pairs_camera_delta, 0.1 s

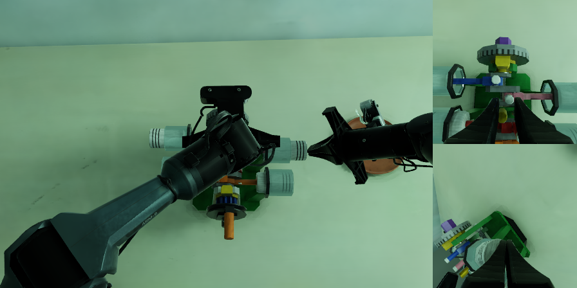R 200 12 815, -65 10 75, 48 83 30, 0. L 26 -7 754, 2 -3 100, 100 0 -2, 20. Camera 855, -1 -44 -90

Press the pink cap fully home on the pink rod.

R: position x=-2 y=+0 z=-1 rotation rx=+0.4 ry=+0.2 rz=+0.1 | L: position x=+4 y=-2 z=+10 rotation rx=+0.4 ry=+0.5 rz=+0.0 grip=+1
